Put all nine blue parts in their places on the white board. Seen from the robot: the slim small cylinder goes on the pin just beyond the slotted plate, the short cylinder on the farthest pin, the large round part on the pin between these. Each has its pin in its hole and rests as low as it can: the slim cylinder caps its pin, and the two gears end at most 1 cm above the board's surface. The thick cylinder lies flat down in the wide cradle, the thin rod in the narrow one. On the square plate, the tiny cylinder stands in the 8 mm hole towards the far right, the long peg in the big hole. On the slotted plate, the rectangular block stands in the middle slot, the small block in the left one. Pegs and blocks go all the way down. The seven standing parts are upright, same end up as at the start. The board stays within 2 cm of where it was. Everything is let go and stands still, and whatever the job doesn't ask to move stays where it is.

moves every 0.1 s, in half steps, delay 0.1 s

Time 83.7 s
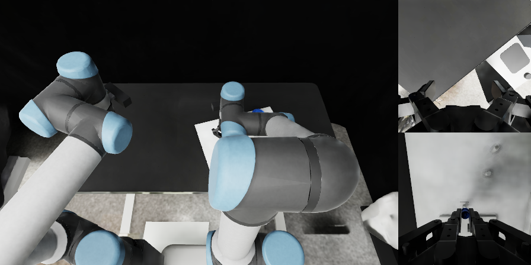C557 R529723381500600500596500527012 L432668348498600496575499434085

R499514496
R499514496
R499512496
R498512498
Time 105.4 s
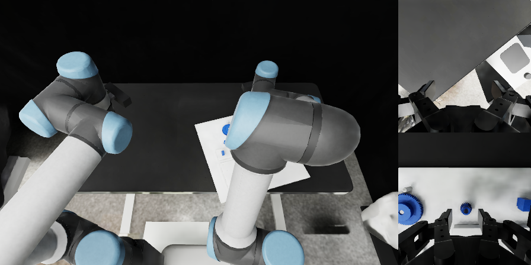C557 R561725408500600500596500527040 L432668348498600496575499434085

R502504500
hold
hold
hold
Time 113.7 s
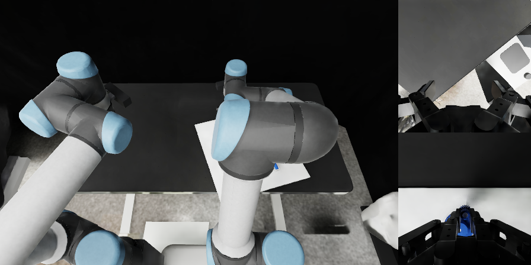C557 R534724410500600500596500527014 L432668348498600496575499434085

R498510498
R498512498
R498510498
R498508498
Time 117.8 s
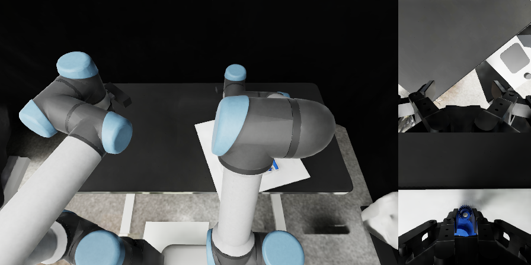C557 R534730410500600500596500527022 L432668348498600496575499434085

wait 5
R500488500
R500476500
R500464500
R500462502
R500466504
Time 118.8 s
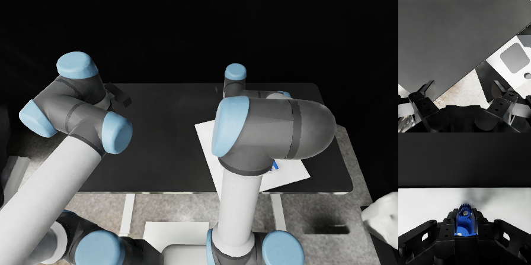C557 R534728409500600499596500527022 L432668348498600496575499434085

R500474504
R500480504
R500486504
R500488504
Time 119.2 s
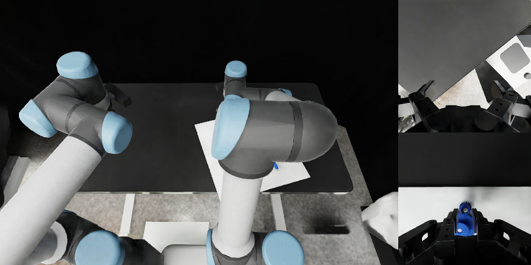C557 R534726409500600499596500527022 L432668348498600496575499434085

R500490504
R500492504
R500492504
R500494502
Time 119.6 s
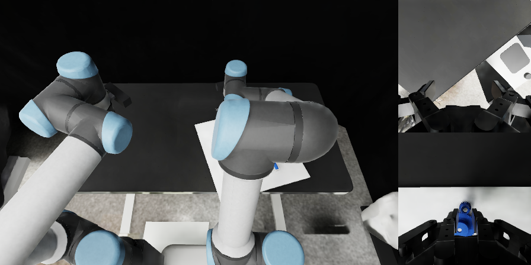C557 R534725409500600499596500527022 L432668348498600496575499434085

hold
hold
hold
hold
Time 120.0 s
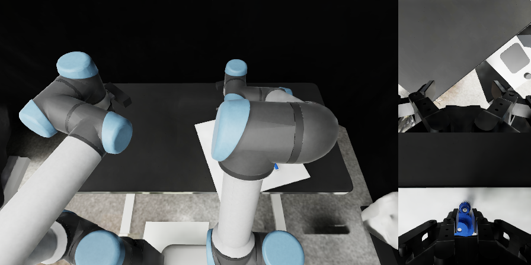C557 R534724410500600500596500527022 L432668348498600496575499434085

hold
R529502510
R603500529500498500500
R702498549500494500500
R791498556500490500500
R753500543500492500500
R768500529500492500500
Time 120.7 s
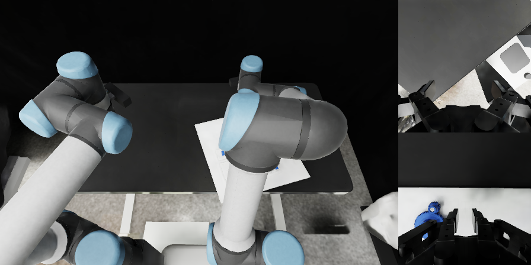C557 R553723415500600500596500529022 L432668348498600496575499434085

R726502514498494500500
R666504506
R609506501
R561506499
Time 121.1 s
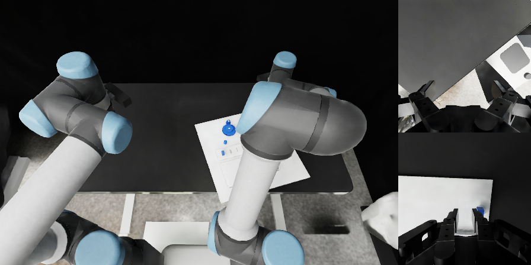C557 R582722418500600500595499532022 L432668348498600496575499434085

R532508498
R514508498
R502506498
R494504499
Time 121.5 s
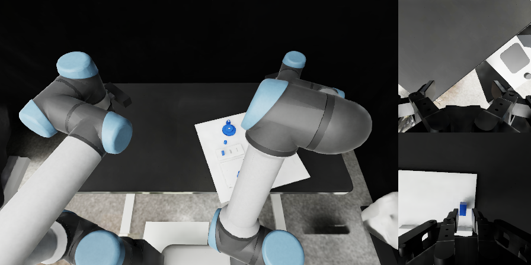C557 R587723418500600500595500532022 L432668348498600496575499434085

R490502499
R488500501
R490498501
R492498501
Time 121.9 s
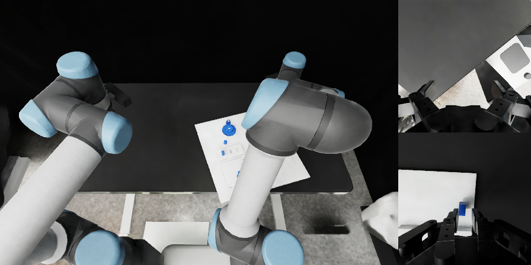C557 R587723418500600499595500532022 L432668348498600496575499434085

R494498499
hold
hold
hold
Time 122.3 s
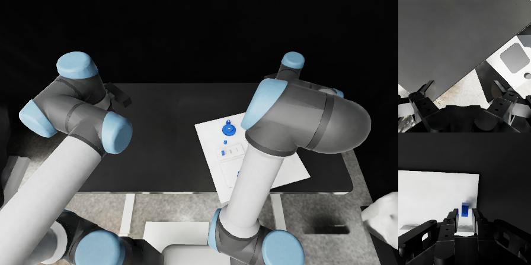C557 R586724418500600499595500532022 L432668348498600496575499434085

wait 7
R502514500500502502500
R500540500500510502500
R500552500500514500500
R498550500500512500500
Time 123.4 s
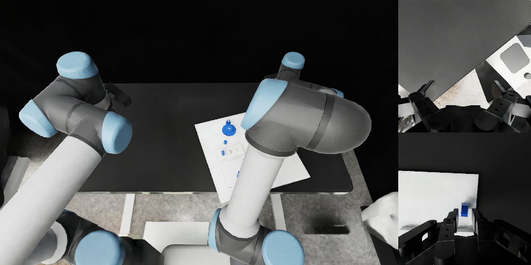C557 R586724418500600500595500531022 L432668348498600496575499434085

R498538498500508500500
R498526498
R498518498
R498512498
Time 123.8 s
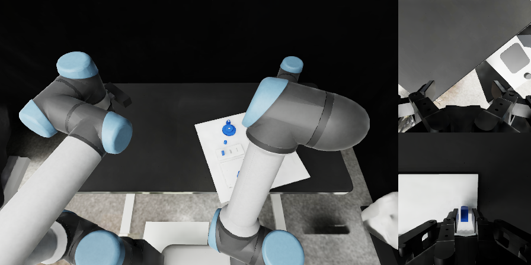C557 R586728418500600501596499527022 L432668348498600496575499434085

R498510498
R498508498
R498506498
R498504500
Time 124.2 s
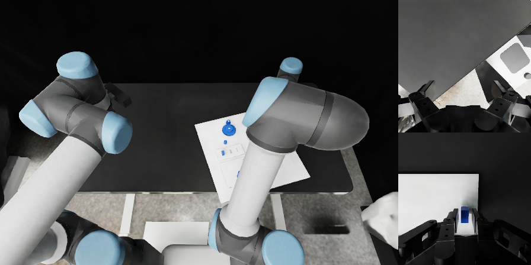C557 R586730418500600500596500527022 L432668348498600496575499434085

hold
hold
hold
hold
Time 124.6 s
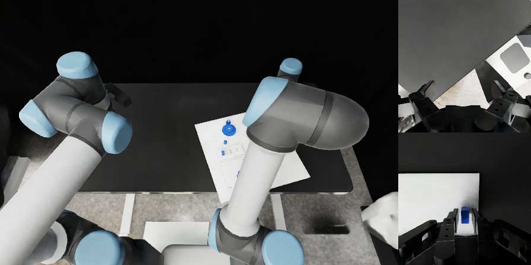C557 R586730417500600500596500527022 L432668348498600496575499434085

hold
R500498500500500500478
R500498500500500500478
R500498500500500500478
hold
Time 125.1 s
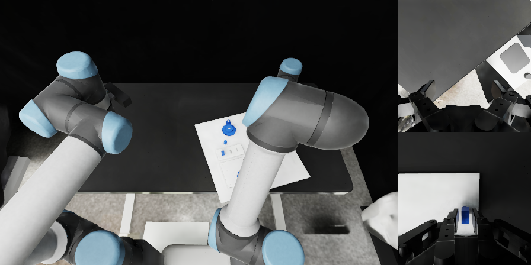C557 R586730417500600500596500527011 L432668348498600496575499434085

R500498502500500500489
R500498502500500500489
R502498502500500500489
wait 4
R500488498
R500476500
R500464500
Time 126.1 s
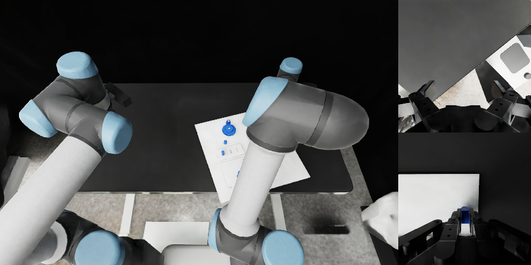C557 R586730418500600500596500527011 L432668348498600496575499434085

R500458500
R502464500
R502474500
R502482500
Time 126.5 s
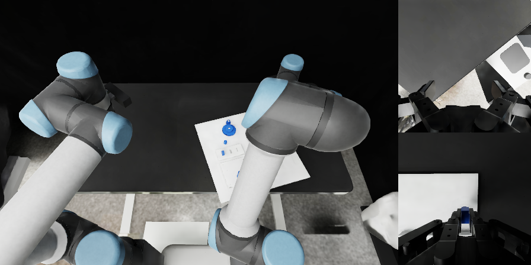C557 R586725418500600499596500527011 L432668348498600496575499434085

R500488500
R500492500
R500494500
hold
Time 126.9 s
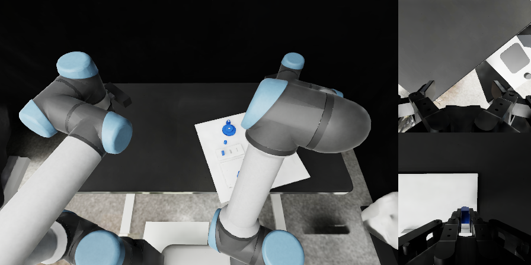C557 R586724418500600499596500527011 L432668348498600496575499434085

hold
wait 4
R483502492
R438498466
R376494424
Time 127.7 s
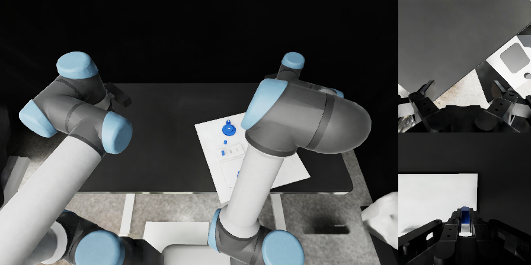C557 R585724417500600500596500527011 L432668348498600496575499434085

R312494374
R266496324
R307498349
R304504323
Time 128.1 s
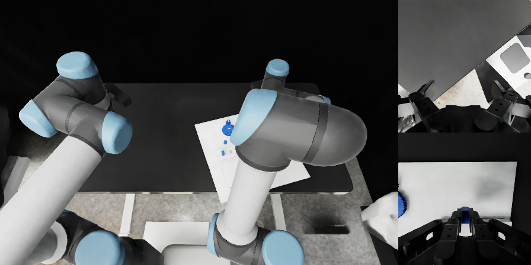C557 R566723405500600500596500527011 L432668348498600496575499434085

R316510310
R360510346
R374514348
R406514376
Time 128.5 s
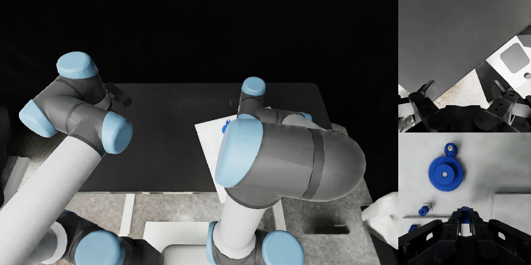C557 R543724382500600500596500527011 L432668348498600496575499434085

R434512411
R459508443
R478506469
R488504484
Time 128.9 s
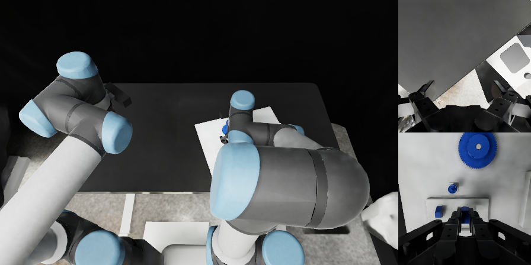C557 R535725372500600500596500527011 L432668348498600496575499434085

R495502491
R497502496
hold
hold
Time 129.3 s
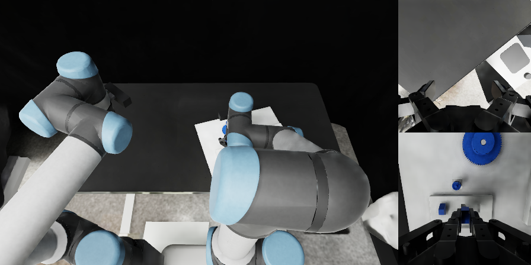C557 R535725371500600500596500527011 L432668348498600496575499434085

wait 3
R500502500
R498506500
R498508498
R498510498
R498510498
R498510498
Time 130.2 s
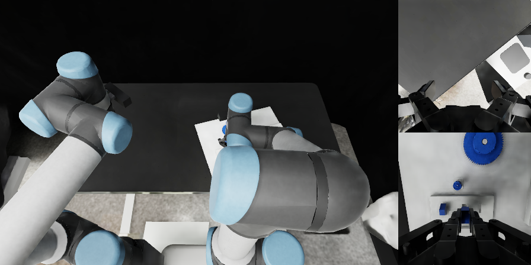C557 R534726371500600500596500527011 L432668348498600496575499434085

R498510498
R498510498
R500510498
R500510498
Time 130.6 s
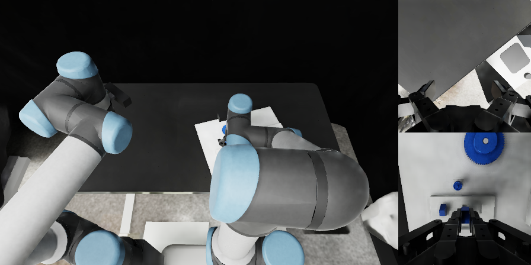C557 R534726371500600500596500527011 L432668348498600496575499434085

R500510498
R500510498
R500508498
R500508498
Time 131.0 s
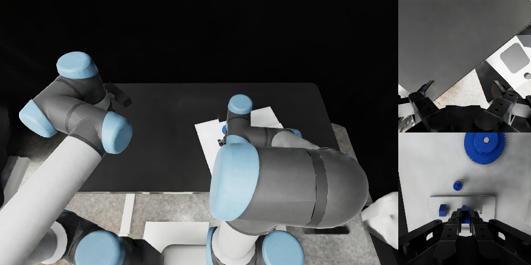C557 R534727371500600500596500527011 L432668348498600496575499434085

R500508498
R500508498
R500508498
R500508498
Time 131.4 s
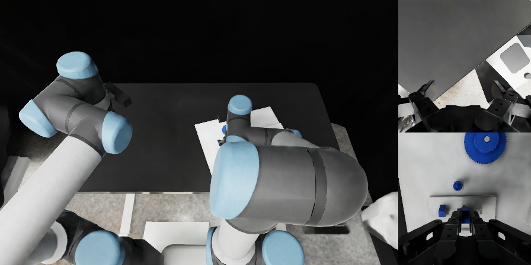C557 R534728371500600500596500527011 L432668348498600496575499434085

R500508500
R500506500
R500504500
hold
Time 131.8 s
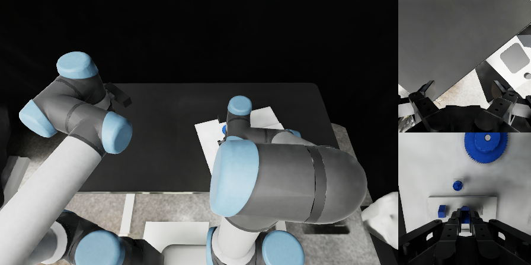C557 R534729371500600500596500527011 L432668348498600496575499434085

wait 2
R500504500
R500504500
R500506500
R500508500
R500506500
R500506500
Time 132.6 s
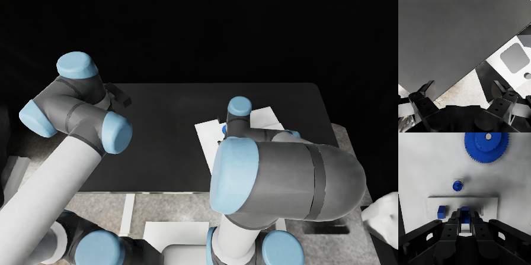C557 R534730371500600500596500527011 L432668348498600496575499434085

R500504500500500500514
R500502502500500500509
R500502500500500500509
R500500500500500500509
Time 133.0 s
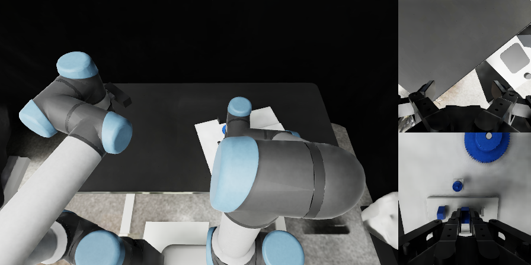C557 R534730371500600500596500527018 L432668348498600496575499434085

hold
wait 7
R500488500
R500476500
R500464502
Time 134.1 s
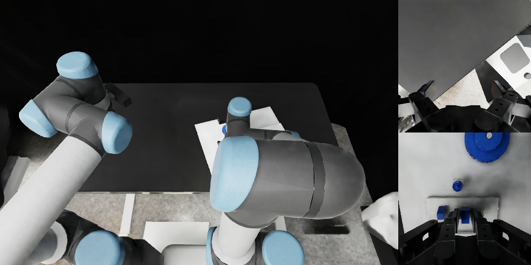C557 R534730371500600499596500527020 L432668348498600496575499434085

R500454502
R501450504
R501458504
R501458504502500500540
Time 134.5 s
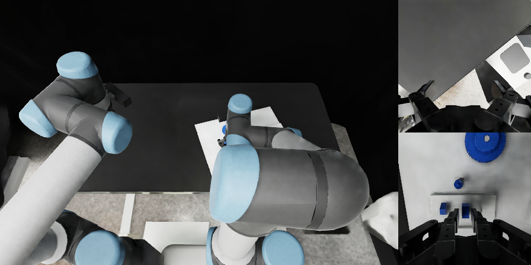C557 R534725371500600499596500527020 L432668348498600496575499434085

R501456504502500500540
R501452504502500500540
R501458504502500500540
R501468504502500500540
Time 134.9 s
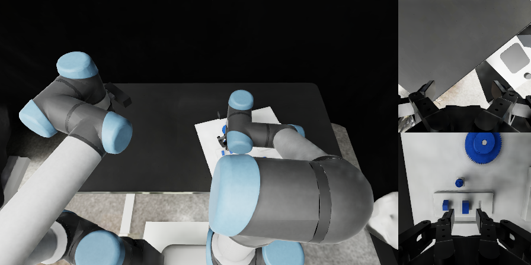C557 R534721371500600499596500527042 L432668348498600496575499434085

R501478504502500500536
R501486504502500500525
R501490504500500500524
R501494504500500500512
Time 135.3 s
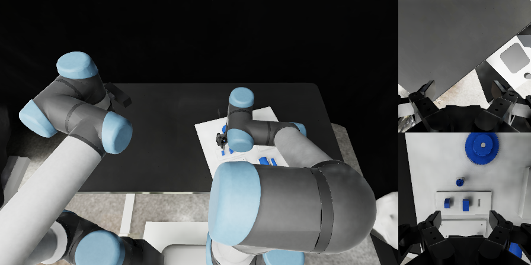C557 R534718371500600500596500527078 L432668348498600496575499434085

R502496502
hold
hold
hold
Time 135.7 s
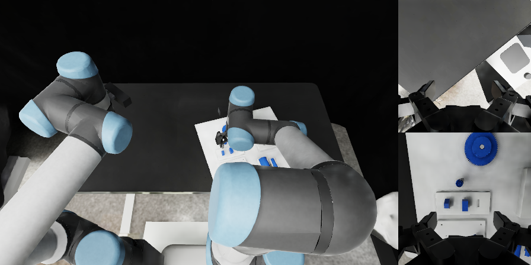C557 R534717371500600500596500527085 L432668348498600496575499434085

hold
R506494501500504500500
R520468500500516500500
R541432497500536498500
R564388490502556498500
R584348476502578498500
R598314456502594498500
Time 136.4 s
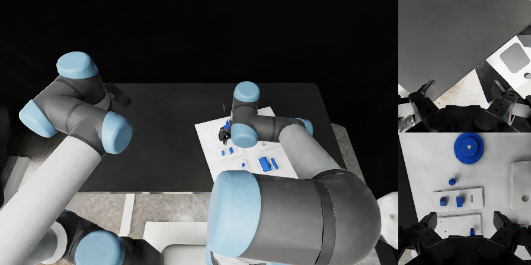C557 R540708371500600500599500511085 L432668348498600496575499434085

R603294434502606498500
R598286411502610498500
R586292394502610498500
R566312385502602498500
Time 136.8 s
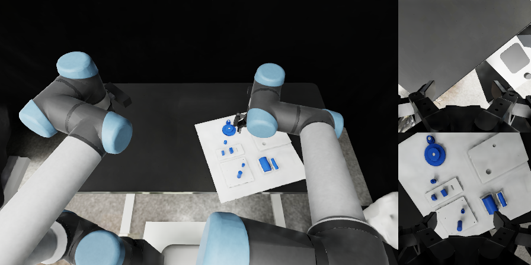C557 R550687365501600501596499474085 L432668348498600496575499434085

R548344391502586500500
R531384411502566500500
R518426438502542500500
R509458463500526500500
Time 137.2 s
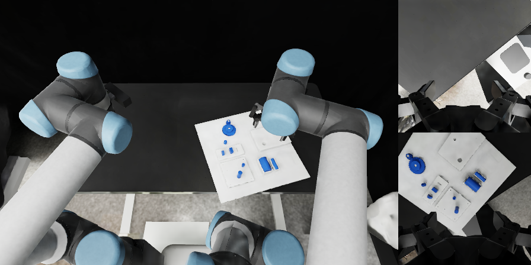C557 R557667352502600501580499440085 L432668348498600496575499434085

R504478480500514500500
R501490490500506500500
R500496496
hold
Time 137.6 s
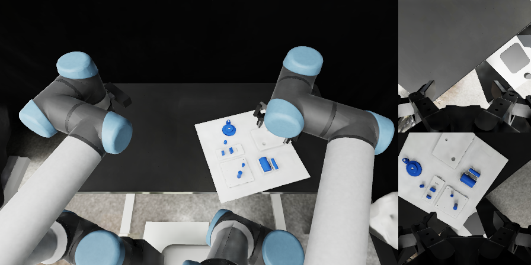C557 R558663349502600501575500434085 L432668348498600496575499434085

hold
hold
hold
hold
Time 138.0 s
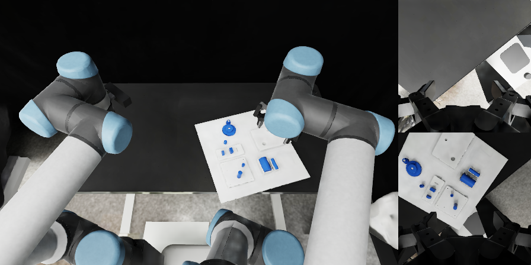C557 R558663348502600501575500434085 L432668348498600496575499434085

hold
hold
hold
hold
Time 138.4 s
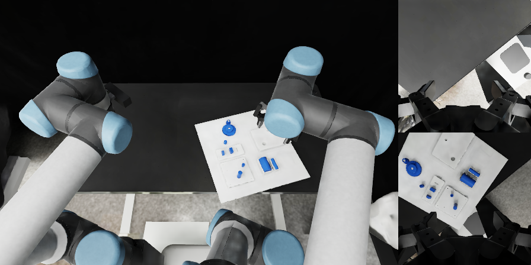C557 R558663348502600501575500434085 L432668348498600496575499434085

hold
hold
hold
hold
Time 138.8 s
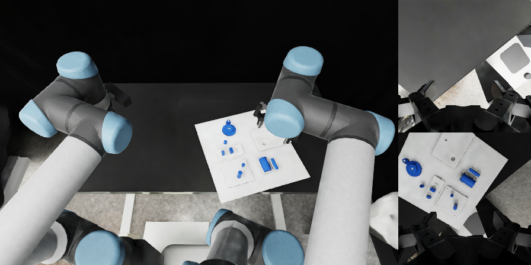C557 R558663349502600501575500434085 L432668348498600496575499434085

done
